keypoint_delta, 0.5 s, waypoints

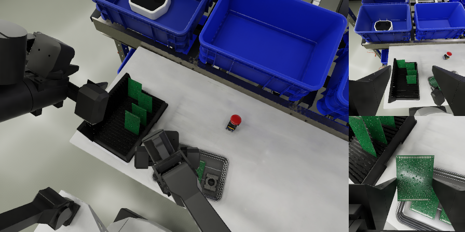R -20 702 171, -12 86 50, 99 13 1, 57. L -169 389 246, 38 66 64, 86 1 -52, 71. Camera 770, 1 92 39, 100 -1 0

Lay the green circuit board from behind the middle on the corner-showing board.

R497511493557532472542512430 L500500500504500497496501502
